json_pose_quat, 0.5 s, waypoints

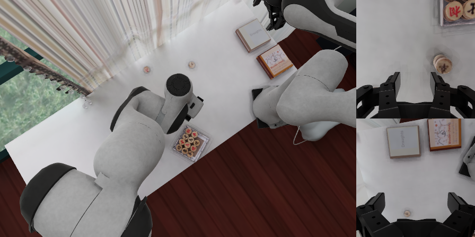R 272 -419 312, 0 1 -100, -99 15 0, 85. L 218 -53 63, 0 0 -100, -36 93 0, 42. Camera 69 54 1061, 10 -8 -99, -56 -83 1
{"right": {"position": [0.272, -0.419, 0.312], "rotation": [0.003, -0.652, 0.758, 0.002], "gripper": 0.085}, "left": {"position": [0.218, -0.053, 0.063], "rotation": [0.002, -0.181, 0.984, -0.001], "gripper": 0.042}}

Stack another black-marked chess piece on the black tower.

{"right": {"position": [0.273, -0.419, 0.312]}, "left": {"position": [0.324, -0.190, 0.045], "rotation": [-0.001, -0.180, 0.984, 0.002]}}
